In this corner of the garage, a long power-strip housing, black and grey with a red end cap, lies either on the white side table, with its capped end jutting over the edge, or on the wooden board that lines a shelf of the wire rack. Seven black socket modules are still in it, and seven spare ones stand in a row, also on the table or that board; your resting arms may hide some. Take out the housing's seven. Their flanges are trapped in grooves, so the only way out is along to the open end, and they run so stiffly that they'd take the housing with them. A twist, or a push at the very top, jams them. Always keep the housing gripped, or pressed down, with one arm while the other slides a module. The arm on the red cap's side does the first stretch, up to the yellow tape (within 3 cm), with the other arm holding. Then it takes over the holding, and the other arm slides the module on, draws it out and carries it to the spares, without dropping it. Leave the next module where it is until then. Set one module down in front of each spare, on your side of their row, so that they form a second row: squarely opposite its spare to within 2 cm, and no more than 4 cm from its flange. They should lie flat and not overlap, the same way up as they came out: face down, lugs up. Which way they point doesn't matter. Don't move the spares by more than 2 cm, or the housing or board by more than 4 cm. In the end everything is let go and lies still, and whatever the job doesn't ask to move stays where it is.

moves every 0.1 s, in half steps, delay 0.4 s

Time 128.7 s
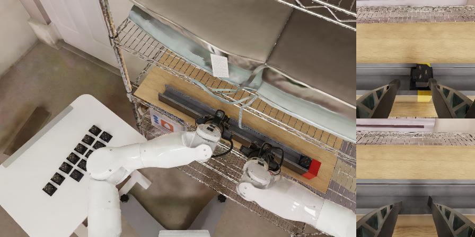C565 R587744336540560569587500450042e620671249 L546737358535570562587500451044e448704303

R498516490 L504500498
R498516490e494490503
R498516490e494490503
R500516489
R500516489
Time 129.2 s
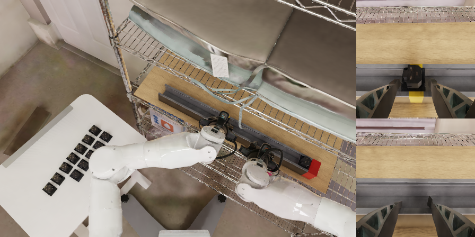C565 R587744336540559570587500450041e618668250 L549736357535570562587499451044e450702303

R500516489
R500516489
R500516489
R500516489 L500506506
R500516489 L499512513
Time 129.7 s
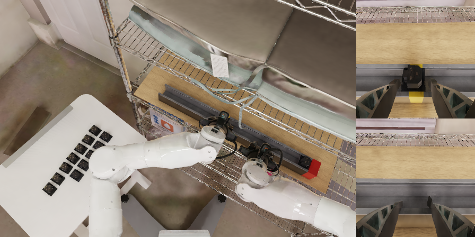C565 R587744336540558571587500450041e618667251 L549736357535570562587500452044e451702303

R500516489 L505522521
R500516489 L509528525
R500516489 L511530524
R500516489 L508528521
R500516489 L505518513499500501484
R500516489 L503510506499500501484
R500516489 L482502513500500500491
